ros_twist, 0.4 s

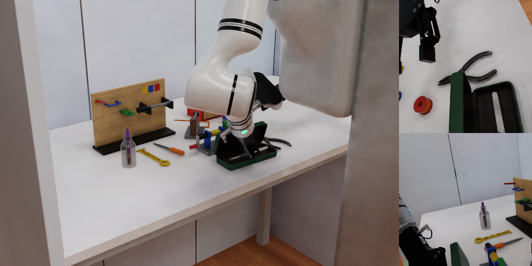R 302 -92 113, 15 93 -33, 97 -21 -14, 66. L 218 15 30, 38 -56 -74, -87 6 -50, 8. Camera -631 852 578, 72 -57 -39, -62 -78 0

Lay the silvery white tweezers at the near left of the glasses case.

right_twist: {linear: {x: 0.000, y: 0.000, z: 0.000}, angular: {x: 0.00, y: 0.00, z: 0.00}}
right_gripper: {position: 0.066}
left_twist: {linear: {x: 0.001, y: -0.002, z: 0.000}, angular: {x: 0.00, y: 0.00, z: -0.02}}
left_gripper: {position: 0.023}
